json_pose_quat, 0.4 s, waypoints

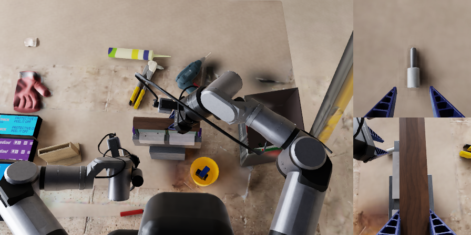R 456 28 244, 3 58 -81, 100 -3 1, 32. L 375 214 54, 49 17 -86, 33 -94 0, 42. Camera 55 -18 1173, 41 2 -91, 2 -100 -1
{"right": {"position": [0.456, 0.028, 0.244], "rotation": [0.208, -0.683, -0.664, -0.221], "gripper": 0.032}, "left": {"position": [0.375, 0.214, 0.054], "rotation": [0.043, -0.949, -0.164, -0.265], "gripper": 0.042}}

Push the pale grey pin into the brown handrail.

{"right": {"position": [0.454, 0.029, 0.241], "rotation": [0.208, -0.682, -0.666, -0.219], "gripper": 0.028}, "left": {"position": [0.383, 0.217, 0.018], "rotation": [0.045, -0.951, -0.156, -0.262]}}
